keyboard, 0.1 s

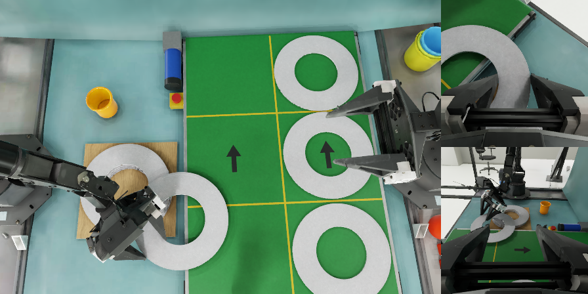R 173 496 159, -99 12 -6, -6 -2 100, 67. L -147 709 3, 47 73 -50, -73 0 -68, 48. Camera 769, -1 96 28, 100 1 0

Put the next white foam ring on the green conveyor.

L> d13 r1 s7 e1 x10
